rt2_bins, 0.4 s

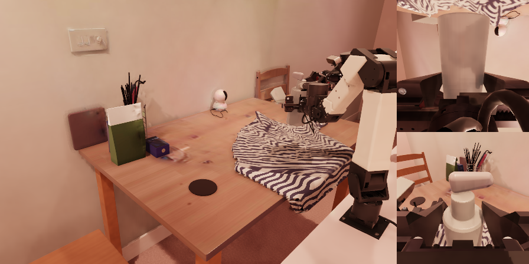R 364 12 274, 67 72 -20, 73 -68 -1, 55. L 375 12 205, 73 -67 -12, 67 74 -1, 67. Camera -137 1023 516, 68 -63 -39, -68 -73 0

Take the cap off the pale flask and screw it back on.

0 103 93 132 129 129 117 71 142 165 127 129 127 138 179
